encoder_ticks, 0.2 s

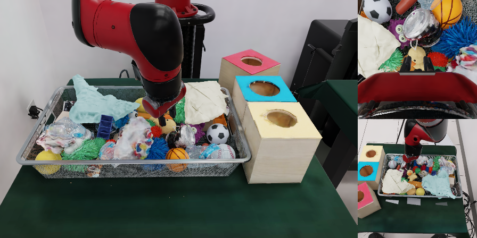R joints -14 -19 -8 75 9 56 35, 623 -42 101, -31 11 -94, 61 -74 -28, 23. Camera 1177 -68 521, -79 8 -61, 7 100 4
1886,1827,1958,2896,2146,2688,2446,23

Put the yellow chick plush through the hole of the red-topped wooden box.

1885,1829,1959,2900,2147,2682,2446,22
